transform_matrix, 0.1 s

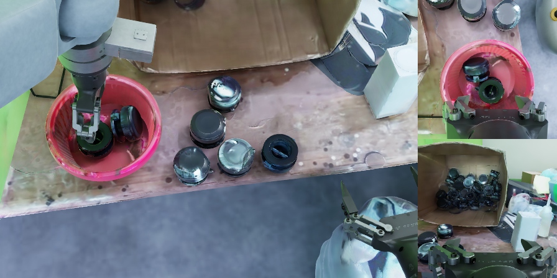R 421 -219 151, 95 12 -28, 13 -99 0, 103. L 574 190 108, -1 11 -99, -98 18 3, 81. Camera 117 51 967, 42 -4 -90, -9 -100 0
right matrix: 0.274 0.125 0.954 0.421 0.031 -0.992 0.121 -0.219 0.961 -0.003 -0.276 0.151; gripper: 0.103
left matrix: -0.180 -0.984 -0.007 0.574 -0.978 0.178 0.107 0.190 -0.104 0.026 -0.994 0.108; gripper: 0.081

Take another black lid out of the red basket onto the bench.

left matrix: -0.164 -0.986 -0.010 0.575 -0.981 0.162 0.106 0.193 -0.103 0.027 -0.994 0.106; gripper: 0.082
